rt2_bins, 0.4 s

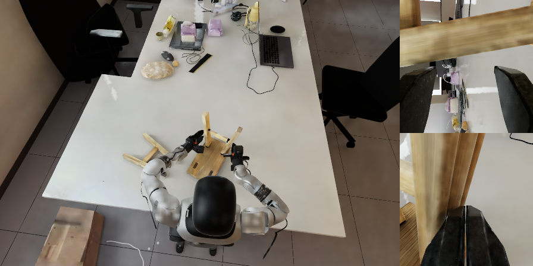R 368 -98 121, 96 15 -24, 15 -99 -2, 0. L 429 55 91, 79 -59 -14, -16 1 -99, 39. Camera -146 40 1057, 52 3 -86, 9 -100 3

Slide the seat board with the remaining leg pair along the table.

0 126 147 133 137 126 146 255 116 109 128 124 130 113 123
